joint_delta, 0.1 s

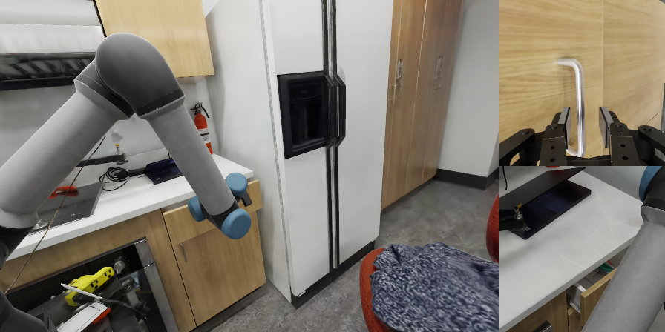R joints -187 -38 111 -169 -45 9, 604 235 -102, 17 69 -71, -16 -69 -71, 28. Camera 190 -450 355, 63 71 -32, 71 -69 -13

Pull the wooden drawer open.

R511523484481501523489
